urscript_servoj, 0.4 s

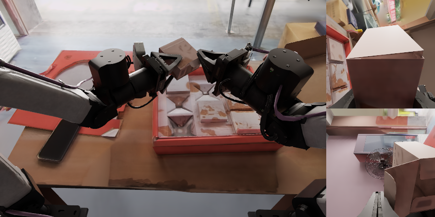R joints 36 63 25 45 -5 91, 293 -83 294, 75 65 12, 8 8 -99, 0. L joints -43 90 39 51 6 -73, 322 -20 243, 65 -76 -1, -21 -19 96, 43. Camera -152 -14 579, 69 4 -73, 3 -100 -3
servoj([0.6204, 1.1078, 0.4347, 0.7871, -0.0949, 1.5911]) # right
rq_move(255) # right
servoj([-0.7576, 1.5728, 0.6740, 0.8914, 0.1000, -1.2795]) # left
rq_move(134) # left

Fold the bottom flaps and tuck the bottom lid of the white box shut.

servoj([0.6291, 1.1078, 0.3613, 0.9019, -0.0801, 1.5846]) # right
servoj([-0.7578, 1.5697, 0.6772, 0.8831, 0.1032, -1.2812]) # left
rq_move(149) # left
